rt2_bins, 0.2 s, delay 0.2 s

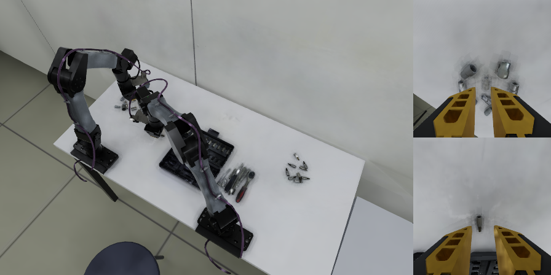R 211 136 42, 10 16 -98, 97 21 13, 31. L 306 359 35, 9 1 -100, -57 -82 -5, 19. Camera -239 -376 1035, 45 27 -85, 51 -86 0

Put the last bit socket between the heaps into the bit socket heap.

0 127 127 122 125 130 128 170 116 128 135 122 120 151 205
